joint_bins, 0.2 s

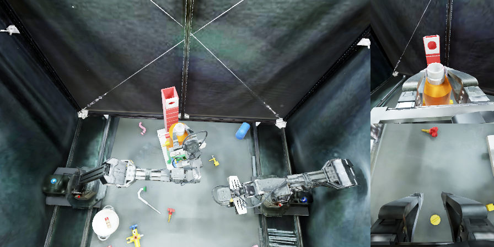R joints 10 -35 45 2 49 -2, -54 -196 183, -10 47 -88, 98 20 0, 28. L joints 0 39 -40 90 109 -88, 206 11 340, 94 33 1, 33 -94 -3, 42. Camera -207 7 1226, 44 -2 -90, 4 -100 4

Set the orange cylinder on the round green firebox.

128 128 128 128 128 128 120 128 127 132 126 128 123 0
